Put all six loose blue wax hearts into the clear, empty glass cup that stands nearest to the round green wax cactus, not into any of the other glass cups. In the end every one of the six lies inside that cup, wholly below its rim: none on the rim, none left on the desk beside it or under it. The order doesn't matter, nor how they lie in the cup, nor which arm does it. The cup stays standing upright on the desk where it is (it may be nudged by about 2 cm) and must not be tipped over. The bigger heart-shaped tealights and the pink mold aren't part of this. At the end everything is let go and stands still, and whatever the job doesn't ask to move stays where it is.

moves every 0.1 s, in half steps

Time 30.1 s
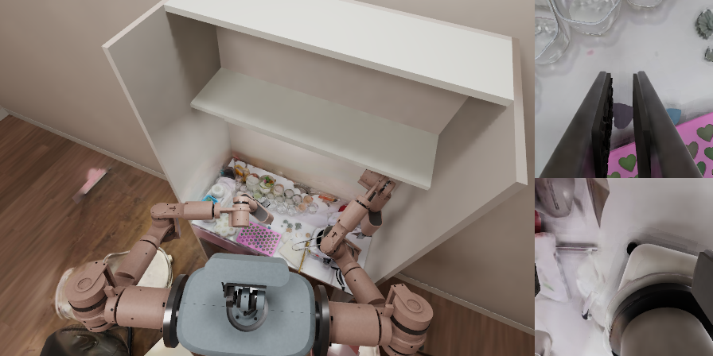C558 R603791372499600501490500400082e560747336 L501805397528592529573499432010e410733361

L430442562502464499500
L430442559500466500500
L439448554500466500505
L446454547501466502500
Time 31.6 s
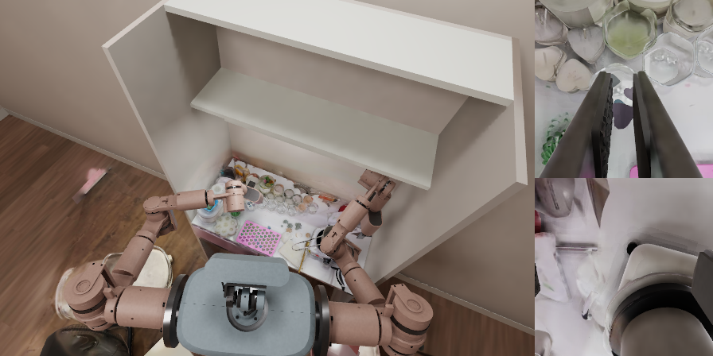C558 R603791372499600501490500400082e560747336 L487796413517591537591500459010e406728363

L506524510
L506524510
L507524507
L507524507
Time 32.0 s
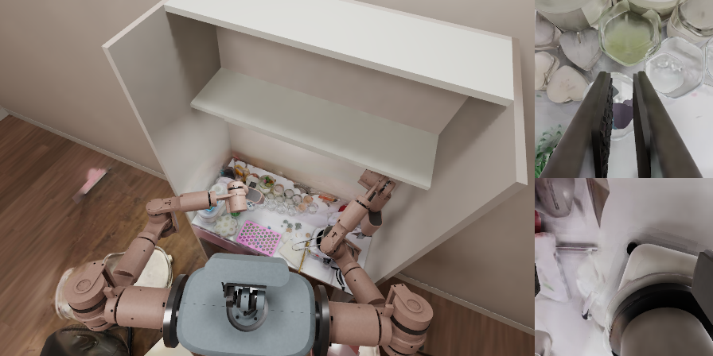C558 R603791372499600501490500400082e560747336 L488802415517591537591500459010e408730362

L508526509
L504516507
L503514505
L504516507
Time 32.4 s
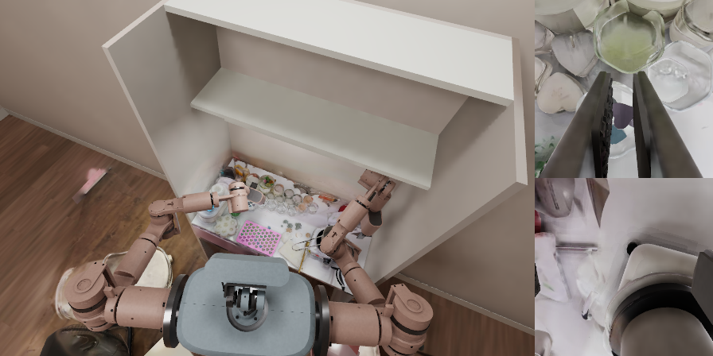C558 R603791372499600501490500400082e560747336 L489805417517591537591500459010e409731361

L504516507
L502510503
L502508499e497494502
L502506499500500500514e496492505
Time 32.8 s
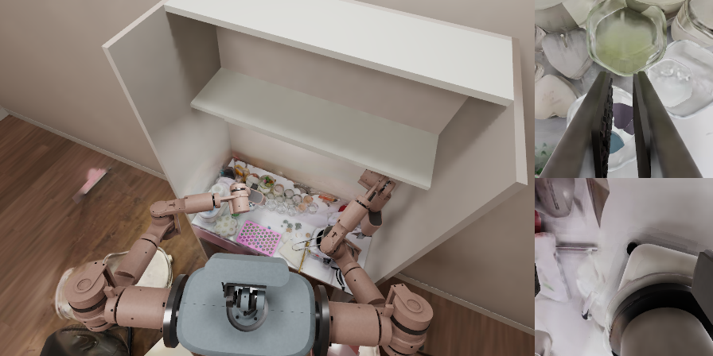C558 R603791372499600501490500400082e560747336 L490808417517591537591500459014e411731361

L498500501500500500512
L496492498492500502500
L495486491485500507500
L490470480480500510500
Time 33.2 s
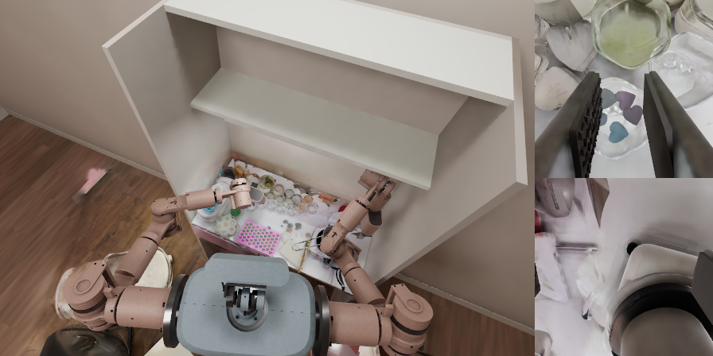C558 R603791372499600501490500400082e560747336 L488806415514594530591500458022e413727362

L485458467476500510500
L490470480486498504500
L500486496
hold
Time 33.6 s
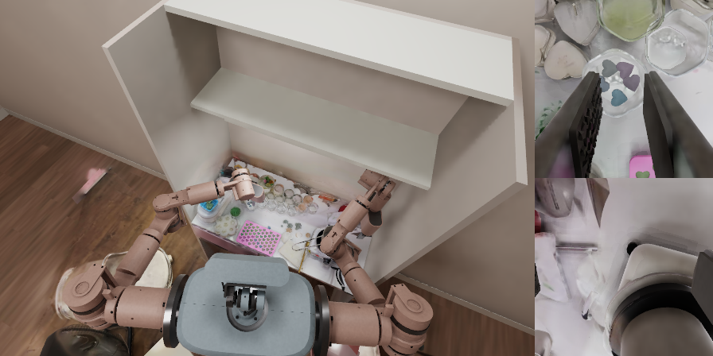C558 R603791372499600501490500400082e560747336 L487801412511597522591499459022e416723363

hold
hold
L512510486499502503500e515510493
L544532450e540534478
L582552408e565562456
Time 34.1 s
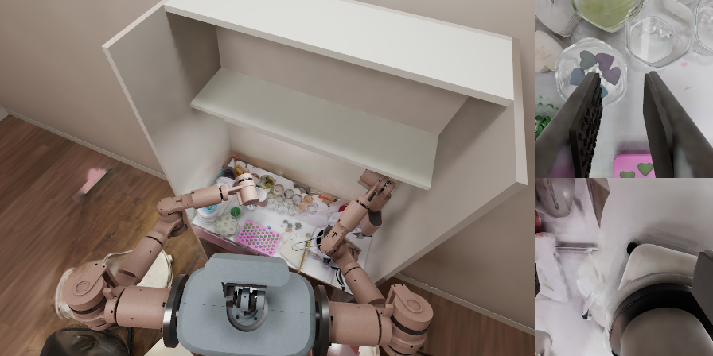C558 R603791372499600501490500400082e560747336 L492805407509597523591501459022e420727360

L600556380e578572440
L599544381e574564436
L570526415499502498500e551542453
L532510460e520518479
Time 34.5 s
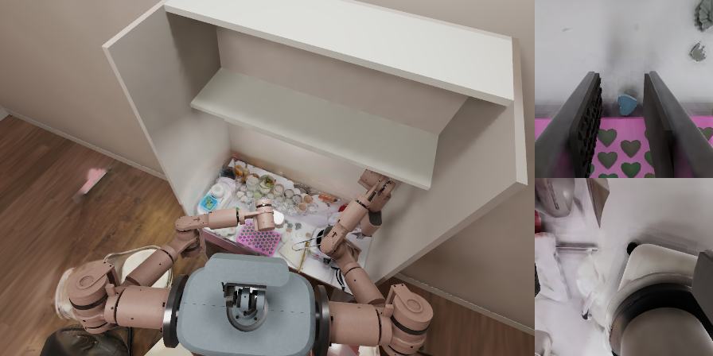C558 R603791372499600501490500400082e560747336 L508812387510597522591500458022e432737350

L505502490
hold
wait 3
L500508500
L501516502
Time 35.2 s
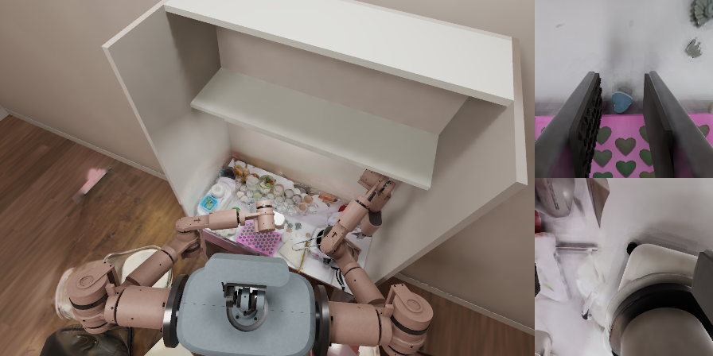C558 R603791372499600501490500400082e560747336 L508813387510597522591500458022e433738349

L501520502
L501520502e497492507
L500520500e495490508
L498518504
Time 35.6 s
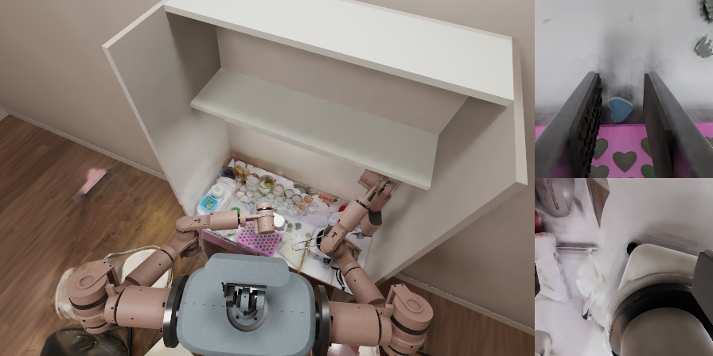C558 R603791372499600501490500400082e560747336 L508817387510597522591500458022e433738350

L498516501
L500512500
L500506500500500500485
L500502500500500500485e496484512
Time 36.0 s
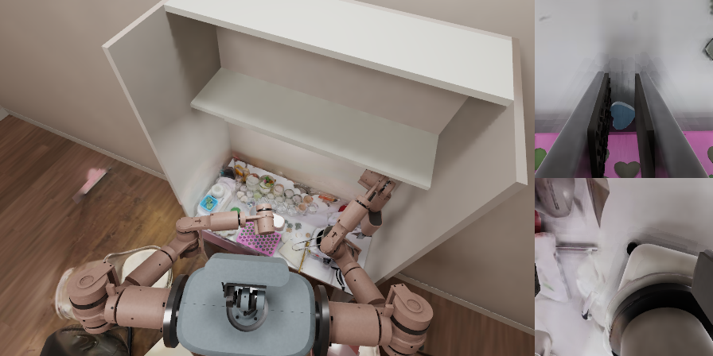C558 R603791372499600501490500400082e560747336 L508819387510597522591500458011e433738349

L500500500500500500495e495480515
L498498504
L500498504
L502496508
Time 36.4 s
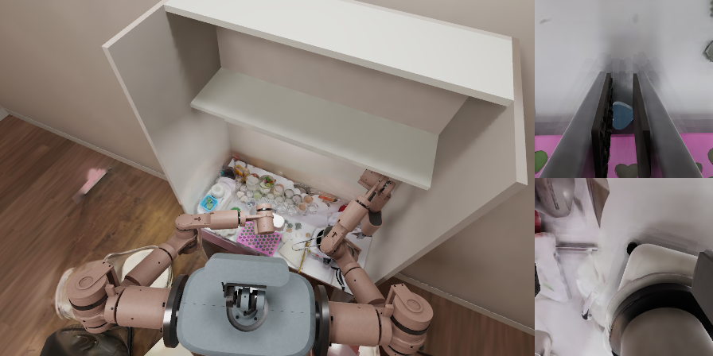C558 R603791372499600501490500400082e560747336 L508819388510597522591500458010e432735351

L488476519
L473458528e470462532
L449444550e448454546
L433438567
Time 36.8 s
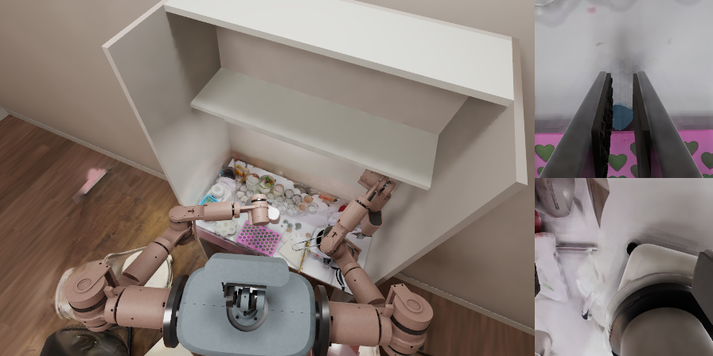C558 R603791372499600501490500400082e560747336 L501811395510597522591500458010e426729357

L425436574
L426436571
L433442562
L438448556
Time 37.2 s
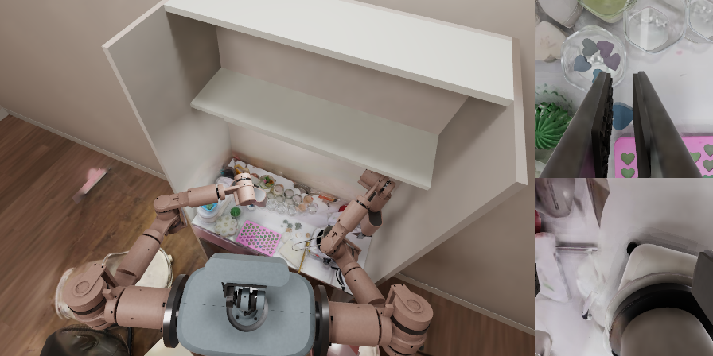C558 R603791372499600501490500400082e560747336 L489800407510597522591500458010e416723363

L466470532
L490490511
hold
hold
L504510502
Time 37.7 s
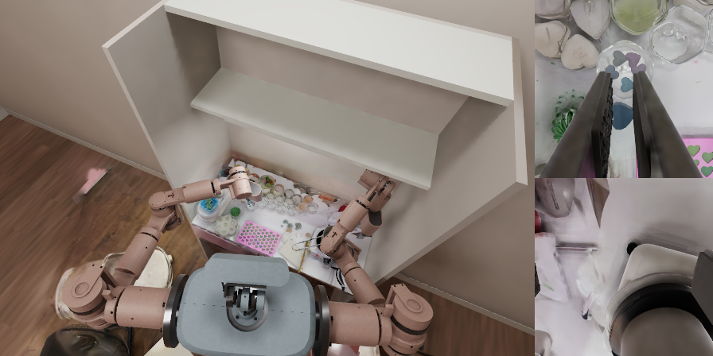C558 R603791372499600501490500400082e560747336 L484796411510597522591500458010e413721364

L507520507
L506526510
L505526509
L507526507
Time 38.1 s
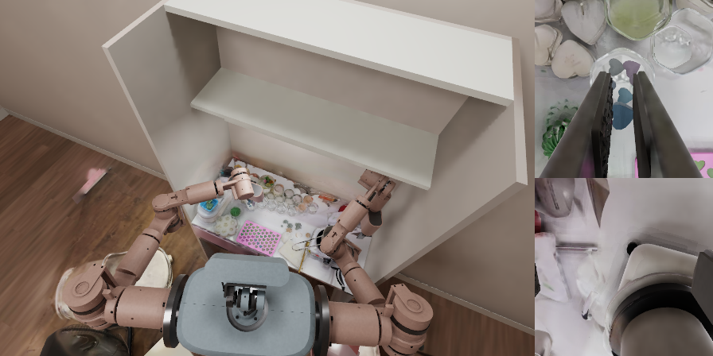C558 R603791372499600501490500400082e560747336 L486801413510597522591500458010e415723363

L508528509
L508528509
L508526509
L505518504e507494500
